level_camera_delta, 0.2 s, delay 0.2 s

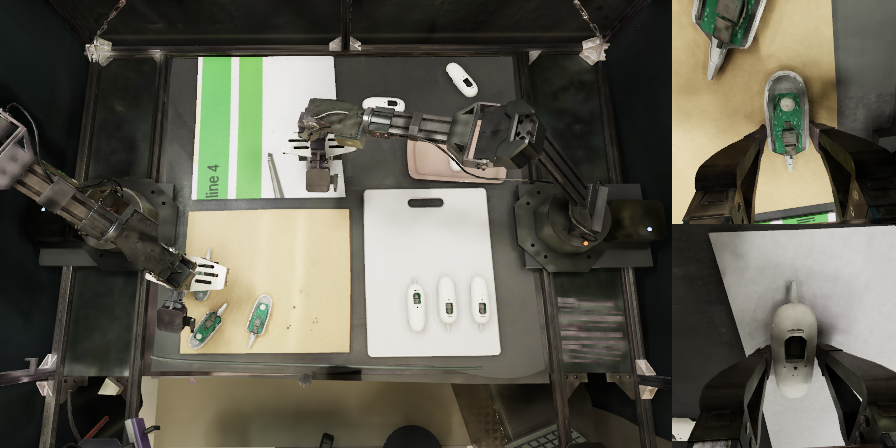R -35 966 373, 0 100 0, -100 0 -1, 37. L -281 965 107, 0 100 -1, -99 0 13, 36. Camera 986, 0 98 22, 100 0 0

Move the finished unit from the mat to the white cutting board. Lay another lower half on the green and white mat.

R501462498499500500494 L501461502500500500495
